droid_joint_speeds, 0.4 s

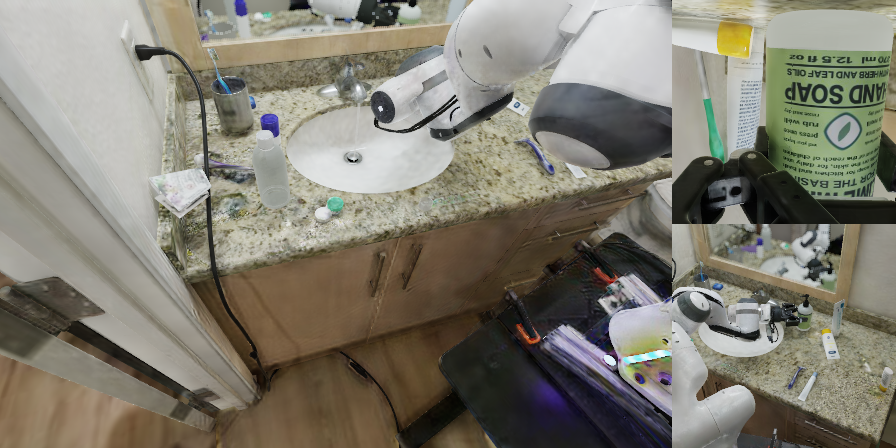R joints 47 63 -52 -98 -59 133 135, 716 -152 82, 32 -94 -13, 94 33 -1, 66. Camera 144 570 509, 51 -34 -79, -52 -86 3

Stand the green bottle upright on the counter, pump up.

[-0.01, -0.02, 0.02, 0.00, -0.04, -0.01, 0.02, 0.70]
